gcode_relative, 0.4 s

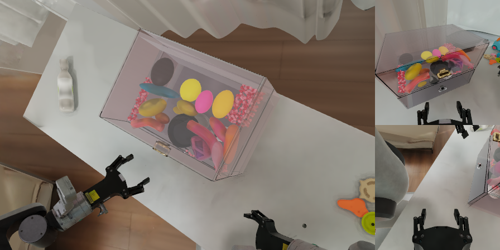R 129 -69 122, 4 78 -63, 100 -5 1, 68. L 254 211 169, 56 -60 -57, -73 -69 1, 69. Camera 300 -198 847, 10 38 -92, 5 -93 -37

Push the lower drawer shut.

M2
